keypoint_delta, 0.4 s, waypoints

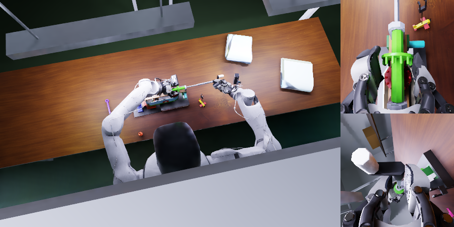R 300 1237 517, -65 41 64, 10 88 -46, 18. L 43 1239 465, 80 57 20, 21 5 -98, 46. Camera 1425, 0 97 23, 100 1 0

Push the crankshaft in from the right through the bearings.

R453500489500511494498488507 L500500500497499516503501484
